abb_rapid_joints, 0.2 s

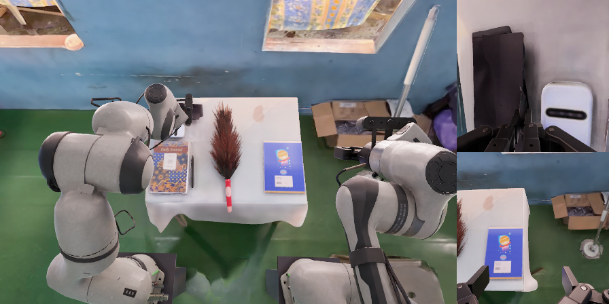R joints -4 -62 -8 -161 -3 127 -9, 350 -363 395, 47 -1 -88, -2 -100 0, 88. L joints -13 31 6 -123 -1 169 81, 627 227 36, 25 0 -97, -97 0 -25, 9. Camera 43 -11 1151, 36 0 -93, 3 -100 1
T_ROB_R: MoveAbsJ [-4.1,-62.0,-7.9,-161.5,-3.1,127.0,-8.7], vmax, fine, tool0;
T_ROB_R: g_MoveTo 88.2;
T_ROB_L: MoveAbsJ [-13.3,31.3,5.7,-123.0,-0.6,169.1,80.6], vmax, fine, tool0;
T_ROB_L: g_MoveTo 9.2;

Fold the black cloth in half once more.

T_ROB_L: g_MoveTo 2.3;
